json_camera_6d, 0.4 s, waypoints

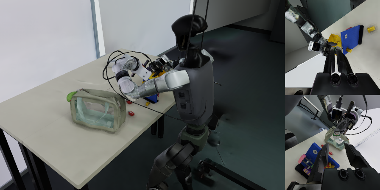R 43 -118 1351, -45 46 -77, -68 -73 -4, 38. L 30 -112 1297, 58 22 78, -57 79 21, 3. Camera 760, 0 -86 -52
{"right": {"position": [0.043, -0.118, 1.351], "rotation": [0.577, -0.503, -0.643, -0.680, -0.733, -0.037], "gripper": 0.038}, "left": {"position": [0.030, -0.112, 1.297], "rotation": [0.576, 0.572, -0.584, -0.575, 0.791, 0.208], "gripper": 0.003}}

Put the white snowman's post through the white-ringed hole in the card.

{"right": {"position": [0.033, -0.109, 1.322], "rotation": [0.574, -0.514, -0.638, -0.674, -0.738, -0.012], "gripper": 0.033}, "left": {"position": [0.030, -0.112, 1.297], "rotation": [0.575, 0.572, -0.585, -0.574, 0.792, 0.209], "gripper": 0.000}}
